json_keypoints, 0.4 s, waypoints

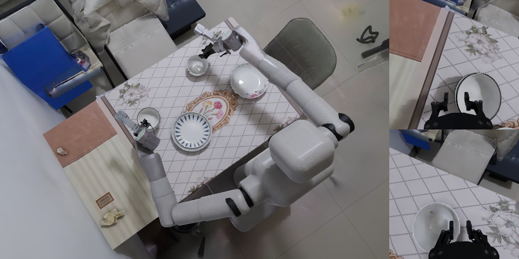R 678 -118 87, 46 30 -84, 44 -89 -8, 27. L 531 371 108, 52 2 -85, 29 -94 16, 33. Camera 126 336 1497, 17 -12 -98, -58 -81 0
{"right": {"points": [622.8, -154.2, 187.0, 667.3, -96.8, 88.6, 688.0, -138.9, 84.7]}, "left": {"points": [468.6, 369.2, 210.5, 538.7, 346.1, 112.2, 523.0, 396.5, 103.7]}}

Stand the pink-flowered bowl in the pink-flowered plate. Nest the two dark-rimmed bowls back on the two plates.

{"right": {"points": [621.7, -150.6, 157.0, 665.7, -93.0, 58.4, 686.9, -136.2, 54.5]}, "left": {"points": [468.9, 362.1, 166.2, 539.2, 340.5, 67.6, 523.2, 391.3, 59.8]}}
